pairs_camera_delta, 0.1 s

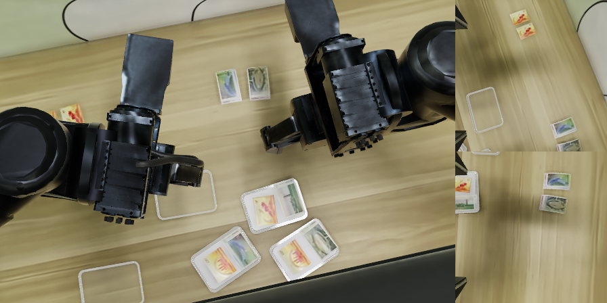R 114 -21 811, 0 18 98, 97 -25 5, 107. L -108 19 780, -9 4 99, 98 16 9, 107. Camera 897, 0 -18 -98

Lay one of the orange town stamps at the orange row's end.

R: position x=+0 y=+0 z=+0 rotation rx=+0.0 ry=+0.1 rz=-0.1 | L: position x=-7 y=+3 z=+2 rotation rx=-3.0 ry=-3.2 rz=+1.2
